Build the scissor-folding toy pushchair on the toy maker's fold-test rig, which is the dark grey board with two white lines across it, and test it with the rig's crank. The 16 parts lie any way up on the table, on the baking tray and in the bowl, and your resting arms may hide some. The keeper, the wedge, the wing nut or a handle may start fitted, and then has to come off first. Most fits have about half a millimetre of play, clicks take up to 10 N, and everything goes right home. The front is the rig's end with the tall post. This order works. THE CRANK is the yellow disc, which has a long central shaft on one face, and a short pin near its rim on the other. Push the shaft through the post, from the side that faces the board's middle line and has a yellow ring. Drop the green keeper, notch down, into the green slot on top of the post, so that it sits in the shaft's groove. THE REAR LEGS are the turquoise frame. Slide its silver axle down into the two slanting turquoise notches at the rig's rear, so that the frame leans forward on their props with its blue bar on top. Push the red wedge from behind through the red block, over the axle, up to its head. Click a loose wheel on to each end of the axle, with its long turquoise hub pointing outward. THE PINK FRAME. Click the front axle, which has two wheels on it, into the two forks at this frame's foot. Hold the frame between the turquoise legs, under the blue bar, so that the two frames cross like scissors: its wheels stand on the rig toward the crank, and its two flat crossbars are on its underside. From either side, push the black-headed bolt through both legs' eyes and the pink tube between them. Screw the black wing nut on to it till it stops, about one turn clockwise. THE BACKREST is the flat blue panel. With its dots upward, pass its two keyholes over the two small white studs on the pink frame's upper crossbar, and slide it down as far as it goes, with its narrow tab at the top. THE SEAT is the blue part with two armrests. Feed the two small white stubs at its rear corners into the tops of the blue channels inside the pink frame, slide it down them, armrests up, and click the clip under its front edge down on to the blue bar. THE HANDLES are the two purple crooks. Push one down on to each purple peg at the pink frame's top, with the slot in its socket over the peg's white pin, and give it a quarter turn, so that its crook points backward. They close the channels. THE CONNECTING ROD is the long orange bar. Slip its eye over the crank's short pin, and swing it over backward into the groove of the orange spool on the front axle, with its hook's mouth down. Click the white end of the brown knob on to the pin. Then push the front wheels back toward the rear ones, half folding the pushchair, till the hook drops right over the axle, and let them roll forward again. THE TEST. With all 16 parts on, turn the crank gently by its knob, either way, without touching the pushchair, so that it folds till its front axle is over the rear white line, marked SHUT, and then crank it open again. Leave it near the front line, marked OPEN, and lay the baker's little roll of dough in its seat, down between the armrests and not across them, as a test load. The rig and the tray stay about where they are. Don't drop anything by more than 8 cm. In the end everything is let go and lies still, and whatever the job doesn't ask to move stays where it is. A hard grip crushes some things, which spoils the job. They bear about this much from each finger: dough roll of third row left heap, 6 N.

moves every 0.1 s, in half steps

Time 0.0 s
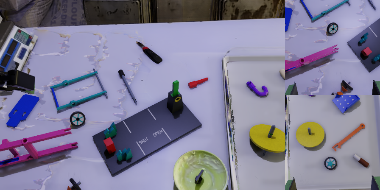C550 R606611333503588547599502489087e578567187 L425609349504587549600500493088e431567198

R495522511494494501460
R487542523488488501460
R479578542479476504460
R471602561473468505469
R465618576469462506485
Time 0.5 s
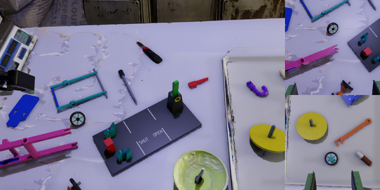C550 R604619336500592540600501497045e581562191 L425609349504587549600500493088e431567198

R462626584467462506492
R463622588465462506500
R465616591465462506500
R467614593465462506500
R469614593467462506500
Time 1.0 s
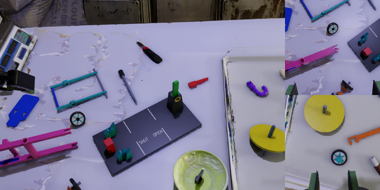C550 R597643346490598518598506520037e591545220 L425609349504587549600500493088e431567198

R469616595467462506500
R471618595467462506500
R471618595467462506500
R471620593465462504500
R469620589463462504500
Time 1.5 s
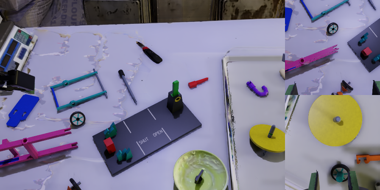C550 R591668360485599493589516542037e587542262 L425609349504587549600500493088e431567198

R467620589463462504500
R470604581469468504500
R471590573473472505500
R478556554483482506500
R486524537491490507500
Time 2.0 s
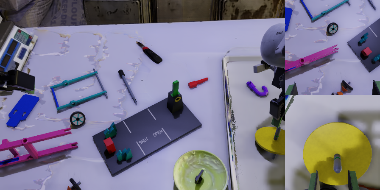C550 R587687371489596473581525554037e580553291 L425609349504587549600500493088e431567198

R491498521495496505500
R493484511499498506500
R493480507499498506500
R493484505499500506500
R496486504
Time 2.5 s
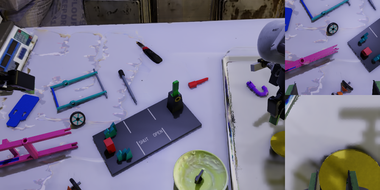C550 R586687373488595472579526555037e579555294 L425609349504587549600500493088e431567198

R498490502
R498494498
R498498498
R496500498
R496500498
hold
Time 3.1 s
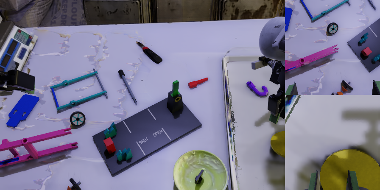C550 R586686373486595471579528554037e580555294 L425609349504587549600500493088e431567198

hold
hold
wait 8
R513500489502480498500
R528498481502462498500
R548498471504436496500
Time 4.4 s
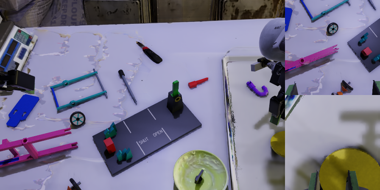C550 R587686371488595470573529562037e580554293 L425609349504587549600500493088e431567198

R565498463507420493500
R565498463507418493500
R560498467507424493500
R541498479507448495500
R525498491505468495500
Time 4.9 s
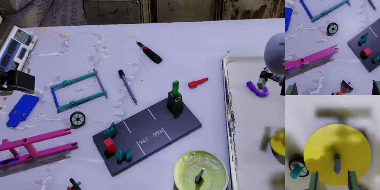C550 R595686365501596470543526587037e581551289 L425609349504587549600500493088e431567198

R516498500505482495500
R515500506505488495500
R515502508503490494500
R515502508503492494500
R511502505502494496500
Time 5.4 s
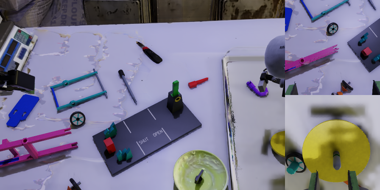C550 R596685365504596472538525589037e582551287 L425609349504587549600500493088e431567198

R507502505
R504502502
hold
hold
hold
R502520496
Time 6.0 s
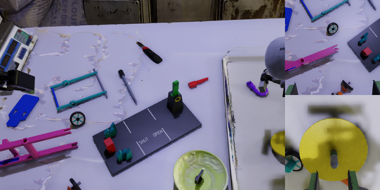C550 R597685365505596472537524590037e582551287 L425609349504587549600500493088e431567198

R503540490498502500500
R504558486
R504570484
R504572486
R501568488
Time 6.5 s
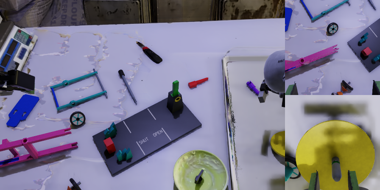C550 R598694362505596472537524590037e582552290 L425609349504587549600500493088e431567198

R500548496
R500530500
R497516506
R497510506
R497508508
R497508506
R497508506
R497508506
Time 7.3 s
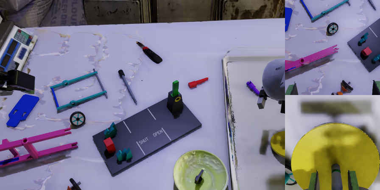C550 R598698361506596472537524590037e581554292 L425609349504587549600500493088e431567198

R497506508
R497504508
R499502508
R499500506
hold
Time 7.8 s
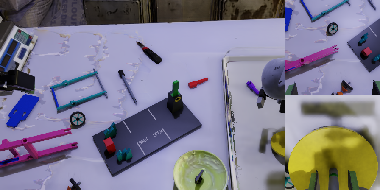C550 R598699362505596472538524589037e581555293 L425609349504587549600500493088e431567198

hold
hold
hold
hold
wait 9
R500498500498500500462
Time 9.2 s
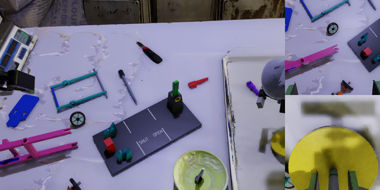C550 R598699362505596471538525589037e581555294 L425609349504587549600500493088e431567198

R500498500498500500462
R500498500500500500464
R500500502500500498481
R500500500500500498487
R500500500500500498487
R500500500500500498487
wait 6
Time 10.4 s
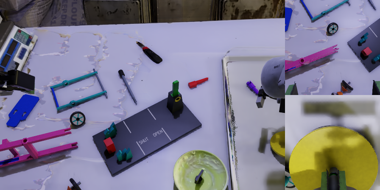C550 R598699362505596471538525589013e581555294 L425609349504587549600500493088e431567198

hold
hold
R504500500
R504500500
R504500500
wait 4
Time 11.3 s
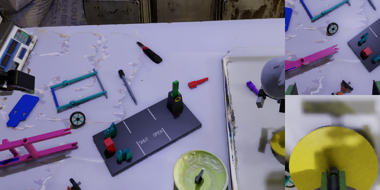C550 R598699362505596471538525589013e581555294 L425609349504587549600500493088e431567198

hold
R500474500 L522512503496500498460
R500448500 L546524503491502495460
R472426497497508512490 L584544508483502490460
R445408491495518522490 L618560510478504485460
